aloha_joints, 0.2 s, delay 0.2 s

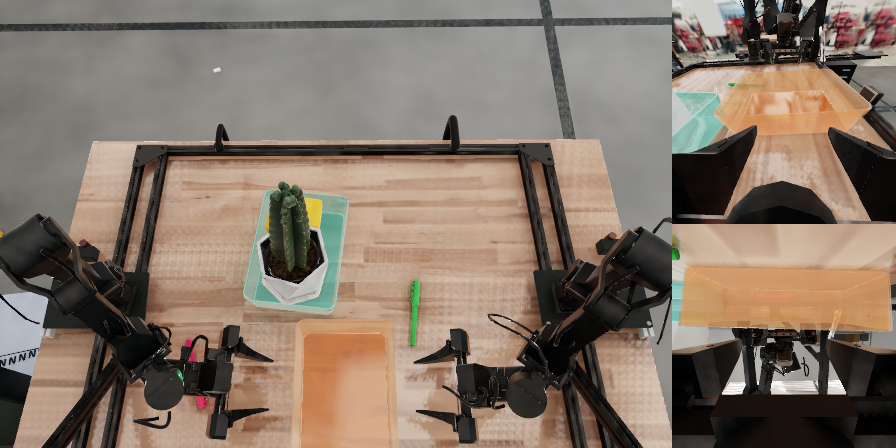R joints 50 105 22 55 47 19, -179 -142 82, 2 95 -32, -100 1 -2, 79. L joints -41 99 23 48 -42 -17, -177 138 83, -2 -93 -38, -100 4 -5, 79. Camera -317 -10 1010, 45 2 -90, 1 -100 -2
[-0.709, 1.736, 0.395, 0.839, -0.729, -0.303, 0.99, 0.875, 1.825, 0.388, 0.967, 0.824, 0.338, 0.98]

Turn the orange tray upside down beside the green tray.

[-0.706, 1.832, 0.399, 1.011, -0.761, -0.298, 1.00, 0.875, 1.825, 0.388, 0.967, 0.824, 0.338, 1.00]
